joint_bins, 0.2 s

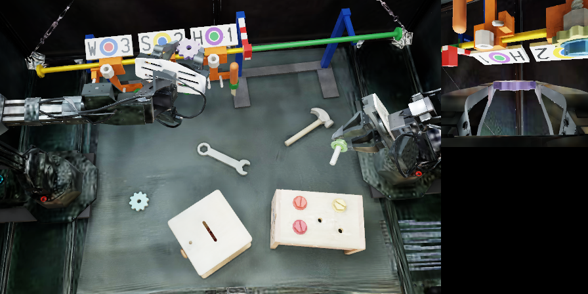R joints 4 -63 51 1 49 -61, -17 -243 267, -7 79 -61, -43 -58 -69, 25. L joints 1 -6 12 65 67 95, 195 73 338, 85 -32 -42, 36 93 2, 50. Camera -309 23 1003, 37 -1 -93, -6 -100 -2

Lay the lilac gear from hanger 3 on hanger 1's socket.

128 127 128 128 128 128 0 129 136 119 128 120 133 40
